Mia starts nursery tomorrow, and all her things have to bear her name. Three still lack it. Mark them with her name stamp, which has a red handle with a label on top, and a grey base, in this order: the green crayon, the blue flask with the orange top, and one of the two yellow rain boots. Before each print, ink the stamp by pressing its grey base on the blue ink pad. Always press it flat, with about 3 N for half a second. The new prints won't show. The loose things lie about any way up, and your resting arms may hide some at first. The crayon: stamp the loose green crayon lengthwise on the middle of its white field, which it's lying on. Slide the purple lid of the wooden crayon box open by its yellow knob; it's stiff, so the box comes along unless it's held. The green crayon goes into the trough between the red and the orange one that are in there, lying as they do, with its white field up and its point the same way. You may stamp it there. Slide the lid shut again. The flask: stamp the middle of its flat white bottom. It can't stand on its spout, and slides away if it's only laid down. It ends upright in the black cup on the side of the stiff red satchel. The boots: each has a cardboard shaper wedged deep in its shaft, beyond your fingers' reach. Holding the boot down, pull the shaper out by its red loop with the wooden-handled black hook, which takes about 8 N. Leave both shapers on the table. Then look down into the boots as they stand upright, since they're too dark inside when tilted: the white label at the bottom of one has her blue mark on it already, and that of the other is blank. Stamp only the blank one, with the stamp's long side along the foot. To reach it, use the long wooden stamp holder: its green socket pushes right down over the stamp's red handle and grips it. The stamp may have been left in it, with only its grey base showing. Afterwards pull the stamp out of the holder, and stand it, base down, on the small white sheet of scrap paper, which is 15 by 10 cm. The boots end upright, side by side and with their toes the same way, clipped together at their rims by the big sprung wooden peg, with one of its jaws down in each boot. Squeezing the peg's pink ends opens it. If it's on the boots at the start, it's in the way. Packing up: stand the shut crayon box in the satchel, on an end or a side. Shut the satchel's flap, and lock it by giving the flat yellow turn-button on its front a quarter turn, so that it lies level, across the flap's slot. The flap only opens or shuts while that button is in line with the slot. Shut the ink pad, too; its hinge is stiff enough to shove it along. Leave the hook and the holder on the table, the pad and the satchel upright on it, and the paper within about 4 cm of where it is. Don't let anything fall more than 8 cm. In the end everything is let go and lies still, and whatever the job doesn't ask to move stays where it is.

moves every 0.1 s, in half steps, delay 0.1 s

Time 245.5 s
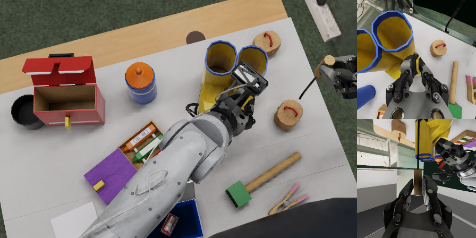C575 R570704327435561544444501417021e643669228 L543739324555561557574496433000e458686227

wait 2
R503504518511494497490 L479494494500496500500
R509512536521488491490 L458488488498492499500
R519526567535476485490 L416478475496482501500
R526534594550468478490 L387470465496476501500
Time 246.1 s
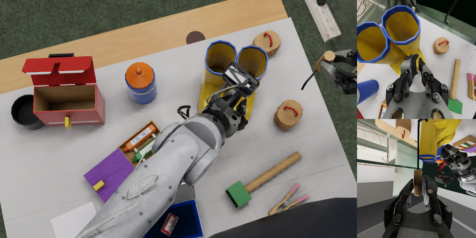C575 R571706332434559547451514414021e641670231 L536737322552562559577496437000e453686224

R530538608556468478490 L372466458496474501500
R524536608556466478490e474494586 L372466458494474500500
R506528591556462476490e482478586 L374464459494474500500e439504427
R498522576560458469490e478478581 L374464461494474500500e446500427
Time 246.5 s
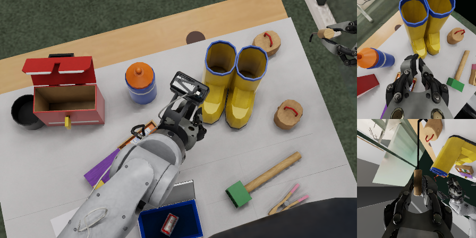C575 R576714354431549553480557420020e636672244 L507730314537566565589495455000e436687210

R458498526554460469490 L374464461494472500500
R419476484545464471490 L371464462495472503500
R393462445539464473490 L372464460495474503500
R388458432536466475490 L372466460493474502500
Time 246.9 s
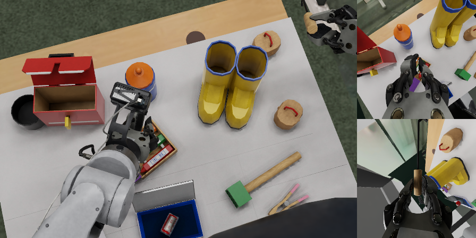C575 R564711355428547551514582444020e635669251 L480723307523569568596494474000e425685197

R386458423534468474490 L369466462493472502500
R386458423534468474490 L371464462495472503500e465474438
R386458423534466474490e491510504 L371466462495472503500e469472440
R386456423534466474490e480518511 L372466460494472500500
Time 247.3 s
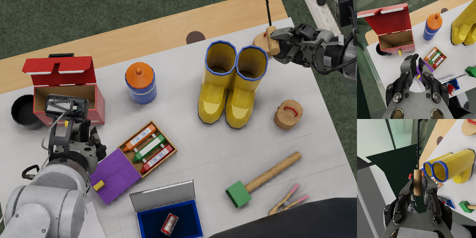C575 R546704343427549547538587468020e637668250 L457717301510573568599495492000e417679188

R400472427538460475490 L369464462493474502500
R416490427542452474490 L369462464493474504500
R459530437540446474490 L461476498495494505514
R490550447537442477490 L555488534497516503512e517524552
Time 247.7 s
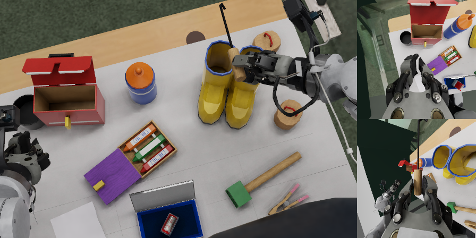C575 R528701329423551539558581508020e634668253 L433711294497576565600496509001e411673181

R523576463534444474490 L618496553498530499521e533542582
R532582467534444474490 L629498560498532499513
R535586470534444474490 L634498562500534500519
R534586468534444476490 L634498562500532500513
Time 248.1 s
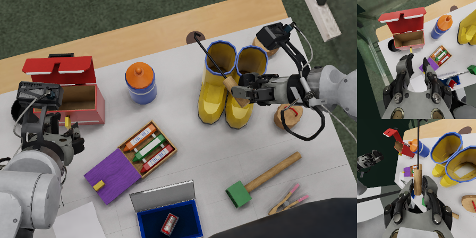C575 R530714321420556519557563553020e635665255 L453711303508578562600497491024e416678195

R532584467532444476490 L635498560498532501519
R530582467532444476490 L635498560498534501513
R527580468533444478490e482522503 L635498560498534499519
R528582466533444478490e484524500 L631500559498532501513
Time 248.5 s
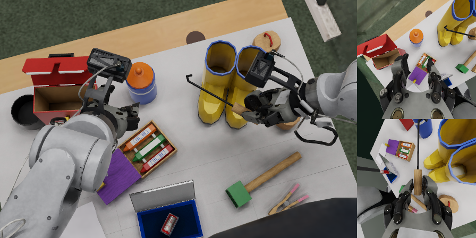C575 R536730315426568502536536586020e634666256 L479711315522579557595497468047e427680214

R527582464533444478490 L633500558498532501519
R527582464533444478490 L635498558498532501513
R522582467526452482490 L633498558498532499519
R516582471521460485490 L633498558498532499513
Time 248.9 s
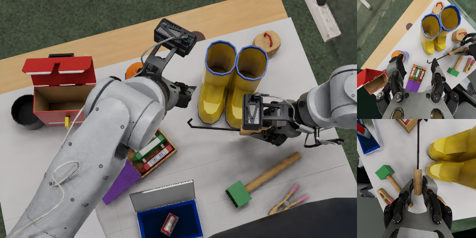C575 R541746308439579494501509600020e631670257 L505711326533580549585497448069e442677232

R507564481511478491490 L615500550498528501515
R499544487501494498490 L598498542499524502509
R497526495 L567498529500516500508
R501518496e497494512 L543500518500510500500
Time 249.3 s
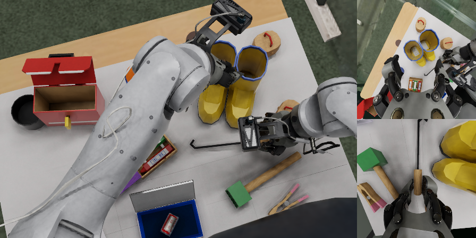C575 R543757306445583492488502599020e628673257 L526711336541581542574496433086e457669244

R499508498500500500527e499490512 L519500507
R504504501501500498527 L510500501
R501500502500500500522 L506500500
R500500500500500500505 L506500500
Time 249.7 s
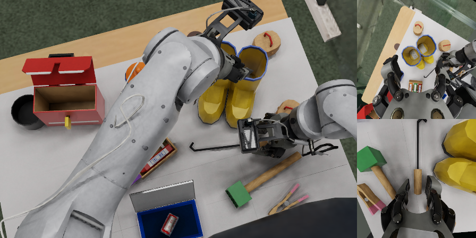C575 R543759305444583491488502599045e628672258 L529711337542581540573496431089e460667246

L506498500
L507498498
L505498497
L504500499
L504500499
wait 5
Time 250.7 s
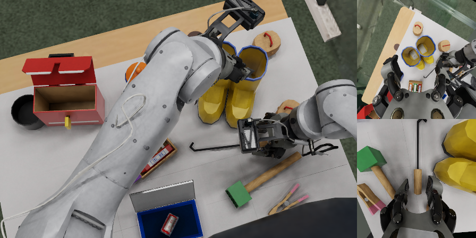C575 R543759305445583491488502599046e628672258 L530711337543581540572496431089e460667246

hold
R510486503 L492480492503508505500
R518472503 L484462481506516510500
R541438495490506497500 L468424464514534518492
R558414485479512494500 L456400448519550528492
R569404469462524487500 L448424425516556531494
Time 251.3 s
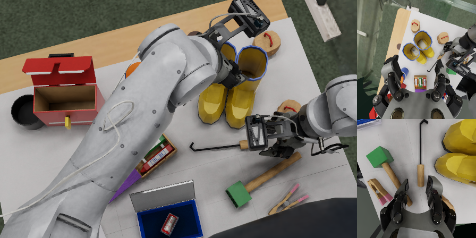C575 R548751303445583487491509599046e632667257 L526702331541583537558507419085e454665246

R569408453447534483500 L448464403512558532500
R565410443441536482500 L452514395502552530489e416476481
R567412444441536480500 L462540398497544524489e422474481
R562424449445542481500 L458560397495540526492
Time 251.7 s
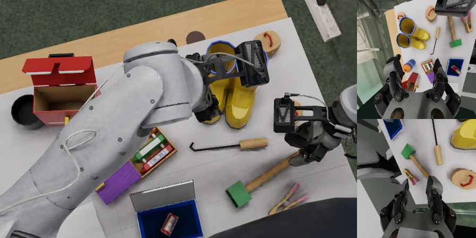C575 R562731291449579465521551584046e641653255 L515698309535590525515520403072e438662243

R557436451449546482500 L460566389496542524500
R549464458457554482500 L461576387492538521500
R541488464466562480500 L460582391489534518500e448486471
R532516467475566479500 L460588396486530513500e449482474
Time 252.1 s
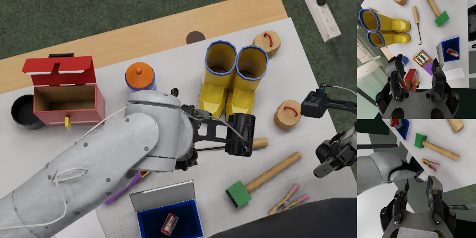C575 R570722283444573460550568554046e646644250 L509711291528595513488517402070e429662238

R526532472481568478500 L454590402486526513500
R522538473483568479500 L458592403484524512494
R523538471484568477500 L464594399483524510494
R521538470484568477500 L466580412487520509494e479496480
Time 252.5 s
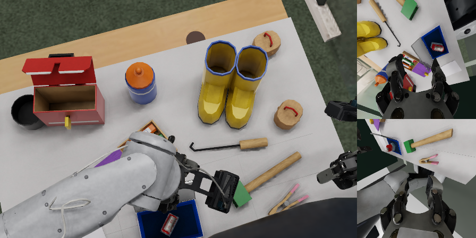C575 R575728279439577481577563511046e651633242 L501728271521598499468506405067e421661232

R519538470484568477500 L471568424488516507500e480486490
R518538472484566477500 L475544454494512507500
R516536473483566479500 L483528470495508505500
R503540490485566473500 L494512486e495480511
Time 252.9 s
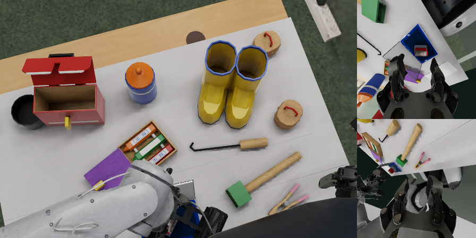C575 R579736275448586501580549464046e651627238 L496740259516598490458498409063e419661229

R492542506484562469500 L497504495e495470517
R457542542485550463500 L495500505
R437544576484544454500 L497500503
R419534592488530459500
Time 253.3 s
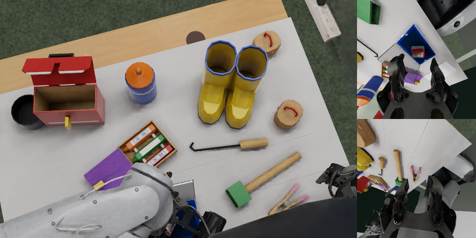C575 R580745277477597507565521427046e649637244 L496741257515598489457496410063e418658231

R419532590490524462500e401652597 Le499472518
R431522570492516475500e412604579 Le499464520
R445512549494508484500e430558559 L495500505
R472506526498502493500
